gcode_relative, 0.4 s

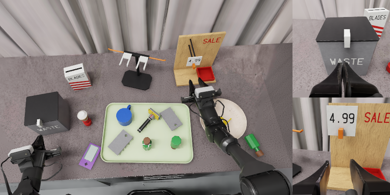R 448 -208 138, 98 18 -5, 19 -98 2, 32. L 236 392 113, 90 20 -38, 19 -98 -6, 0. Camera 17 -8 848, 46 0 -89, -3 -100 -2

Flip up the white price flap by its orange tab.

T1 G91 G1 X0.3 Y0.0 Z-0.7 A0.1 B0.2 C-0.2 S32.2
T2 G91 G1 X-0.5 Y1.2 Z0.4 A0.1 B-0.1 C0.4 S0.0
